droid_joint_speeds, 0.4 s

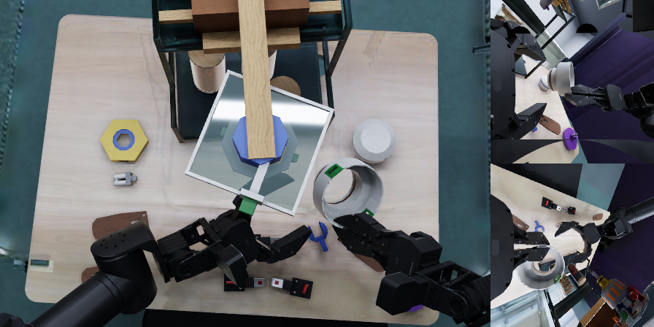R joints 39 -39 6 -129 25 1 39, 283 -110 157, 42 64 -64, 88 -11 46, 6. L joints -2 35 -49 -86 -20 -27 3, 326 -47 134, 53 -84 -14, -72 -35 -60, 107. Camera 167 53 1206, 20 1 -98, 6 -100 0

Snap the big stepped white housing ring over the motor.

[-0.06, 0.01, 0.07, 0.17, -0.03, -0.18, -0.08, 1.00, 0.00, 0.00, 0.00, 0.00, 0.00, 0.00, 0.00, 0.01]
